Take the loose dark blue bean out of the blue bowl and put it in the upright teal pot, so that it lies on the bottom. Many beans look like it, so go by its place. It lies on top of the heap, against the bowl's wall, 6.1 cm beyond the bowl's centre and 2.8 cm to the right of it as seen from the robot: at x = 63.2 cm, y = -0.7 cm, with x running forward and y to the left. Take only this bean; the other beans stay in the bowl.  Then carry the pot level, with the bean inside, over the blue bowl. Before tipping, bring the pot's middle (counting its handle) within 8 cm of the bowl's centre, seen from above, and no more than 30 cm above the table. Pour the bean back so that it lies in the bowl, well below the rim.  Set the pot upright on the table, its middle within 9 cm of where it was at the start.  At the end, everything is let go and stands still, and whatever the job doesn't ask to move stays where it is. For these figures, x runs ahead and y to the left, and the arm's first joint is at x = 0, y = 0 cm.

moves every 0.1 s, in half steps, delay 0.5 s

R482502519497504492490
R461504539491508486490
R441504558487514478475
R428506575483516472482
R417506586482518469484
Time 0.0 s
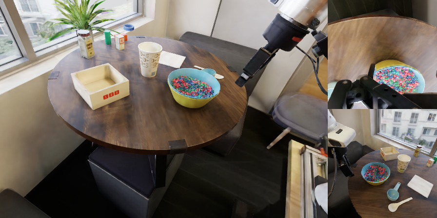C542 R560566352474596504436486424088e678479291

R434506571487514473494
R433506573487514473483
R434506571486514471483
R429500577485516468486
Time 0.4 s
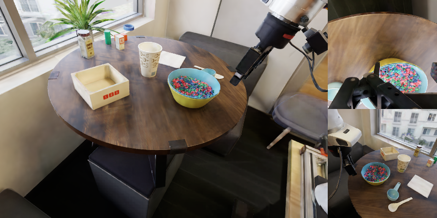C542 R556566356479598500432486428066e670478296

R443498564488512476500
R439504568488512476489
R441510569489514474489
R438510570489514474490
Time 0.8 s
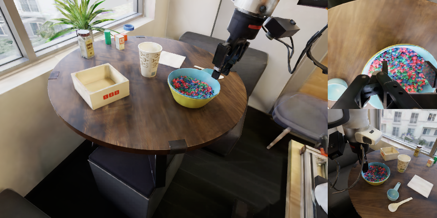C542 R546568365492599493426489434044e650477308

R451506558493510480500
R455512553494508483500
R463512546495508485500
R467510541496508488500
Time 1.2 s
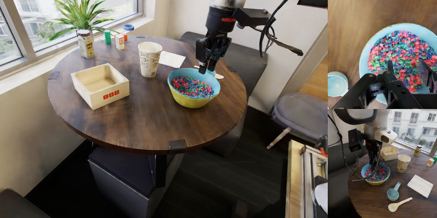C542 R538570373502599486421493439032e636480317

R472508538498506489500
R476506534498506489500
R480502529497504490500
R483500526499504491500
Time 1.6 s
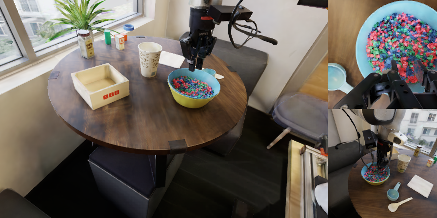C542 R532573379507598483419495441032e626485324

R486500525499504491500
R488500525499504491500
R489500523499504491500
R492498520500504494500
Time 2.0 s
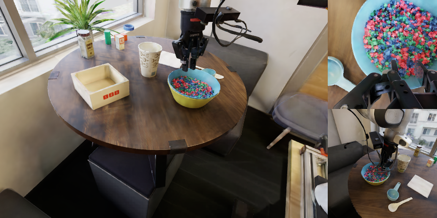C542 R528576382510598481418497443032e620489328

R495494517500504494500
R499492513502504494500
R502488511
R503488510
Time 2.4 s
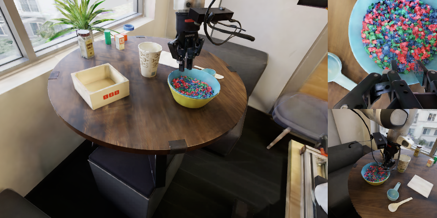C542 R526577384512597480417498444032e617492331

R503490508
R502492507
R500496504
hold
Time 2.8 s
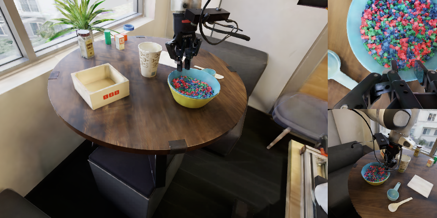C542 R525578385512597479417498444032e615494332

hold
hold
hold
hold
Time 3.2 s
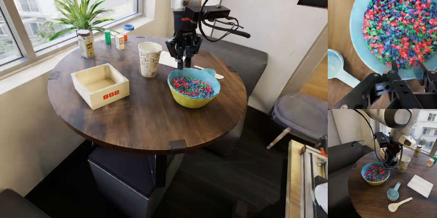C542 R526576386514597480416500445032e615494332

hold
R501518496500500500488
R501532496500500500488
R502544494499500502491
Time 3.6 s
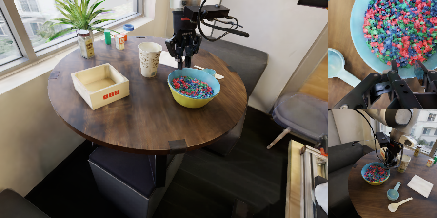C542 R526576386514597480416501445032e614495333

R501540496
R501538496
R501532498
R499530497
R499528497
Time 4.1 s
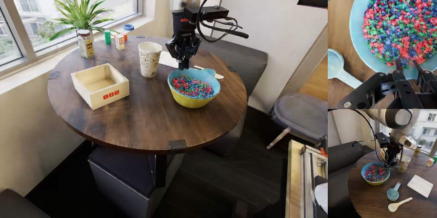C542 R526579386515597479416501445020e614495333

R499528497
R501530498
R501528498
R501522496
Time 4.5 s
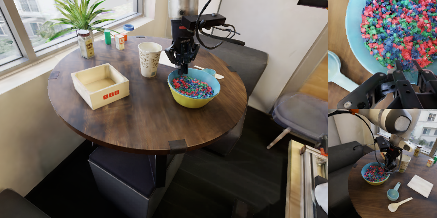C542 R526583386515597479416501446020e613496333

R499516497
R499512497
R498512499
R498512499
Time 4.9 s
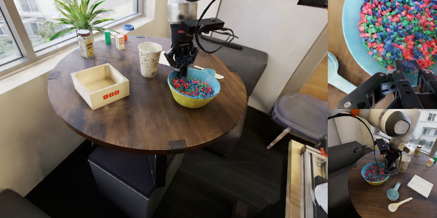C542 R526586386515597479416502446020e612496334

R498512499
R498510499
R498506499
hold
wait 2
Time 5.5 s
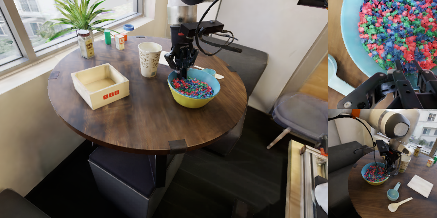C542 R526587386515597479416502446020e613496334

hold
hold
hold
hold
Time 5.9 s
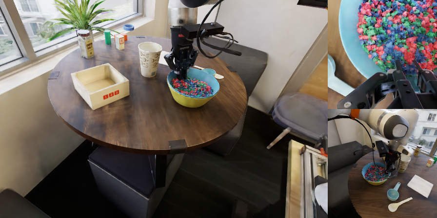C542 R526588386514597480416501446020e613496333

hold
hold
R501498498499500497481
R501498498499500497481
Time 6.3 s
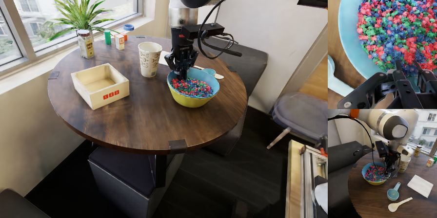C542 R526588386513597480416500445020e613495333

R501498498499500497485
R501498498499500497494
R501498498499500497495
R501498498499500497495
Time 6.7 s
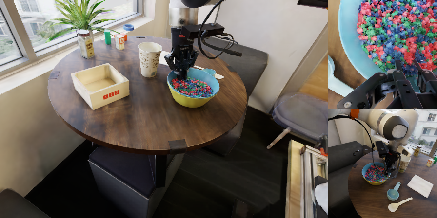C542 R526588386513597480416500445016e613495333

R501498498499500497495
hold
hold
hold
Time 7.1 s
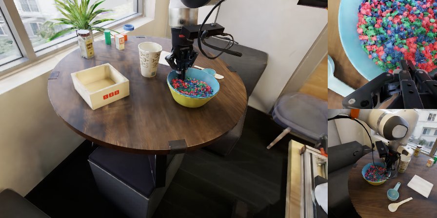C542 R526588386513597480416500445005e613495333

hold
R497498503
R497498503
R497498503
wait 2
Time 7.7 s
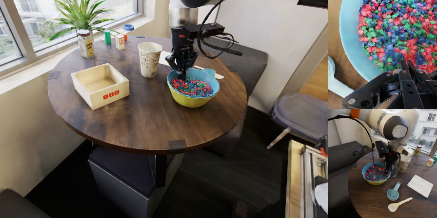C542 R526588386514597479416500445005e613496333

hold
hold
R503472499502506501495
R503446499502510501495
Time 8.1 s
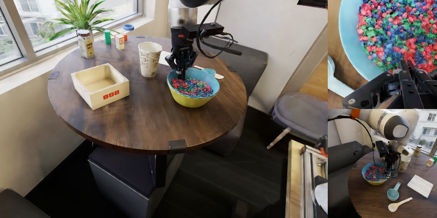C542 R526588386514597479416500445005e613496333

R512414503500520500495
R524388505500528500495
R548406521499530502495
R568436535497532503495
R583466545497530503495
R571490532495524502495
R573500528496524500495
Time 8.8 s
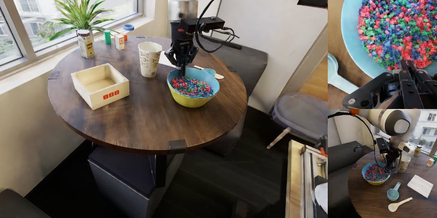C542 R526580387514597479413502451005e614495333

R574502525496524500495
R583498530497526501495
R569496521497522503495
R570506523498524506495
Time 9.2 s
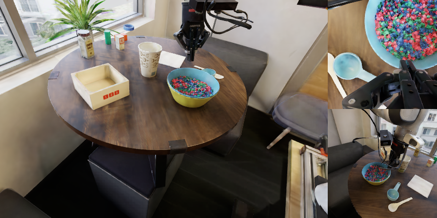C542 R534572395510597478407501462005e618492333

R570518523498528506495
R571528528500530506495
R555524517500524504495
R537532504500520504495
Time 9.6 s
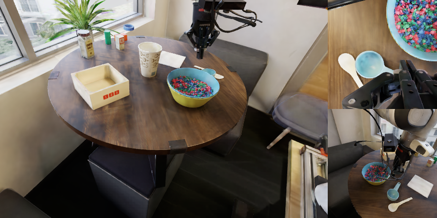C542 R543572402510597476404503472005e621491335

R519536490500516504495
R508540484500514506495
R507540483500514506495
R506534485500512504495
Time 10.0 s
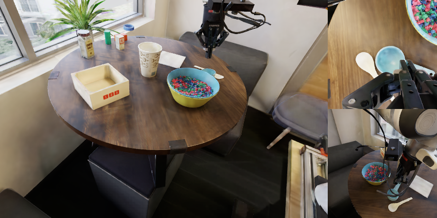C542 R553576408507596475402503483005e624490335

R507528488500512504495
R506524490502510505495
R506522491502510505495
R506522491500510504495
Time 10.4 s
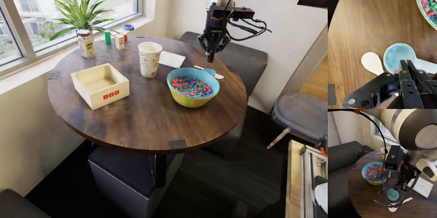C542 R554582408506596474401502488005e625490336

R506522491500510504495
R506518491500508504495
R505514493500506504495
R504508495500506504495
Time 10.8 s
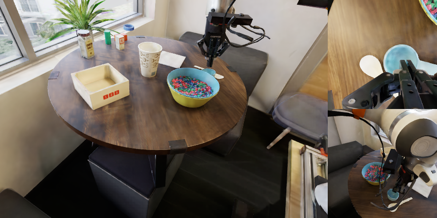C542 R554585408505596474400503491005e625490336

R502506494502506505495
R502506494502506505495
R504506495500506504495
R505502493
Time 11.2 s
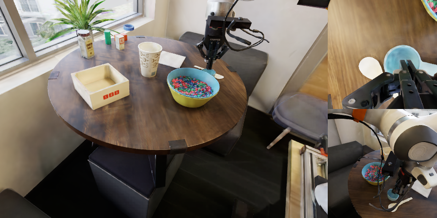C542 R555587407505596473400503492005e625490336

R507498494
R507494494
R504492495
R503494497
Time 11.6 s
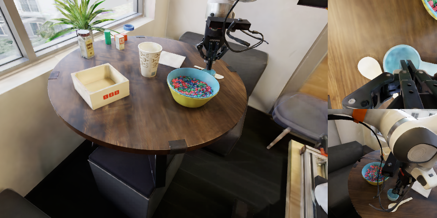C542 R554588408503596474400502494005e625490336

hold
hold
R497504501
R497504501
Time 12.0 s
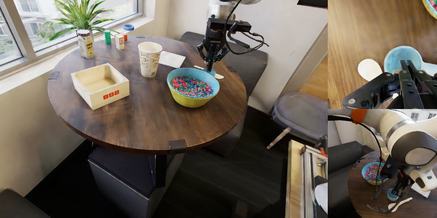C542 R555588407502596474400501495005e626489335

R497502501
R497502503
R497502503
R497502503
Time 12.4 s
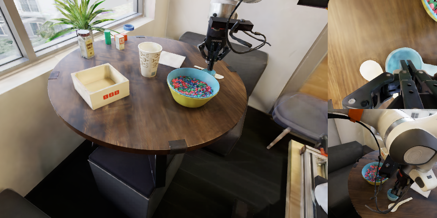C542 R555588407502597474400500495005e626489335

R497502503
R497502503
R497514501
R496526500
R496534500
R498538499
R500532500
R500524500
R500514500499498502514
R501506498499498502512
R501504498499498502510
hold
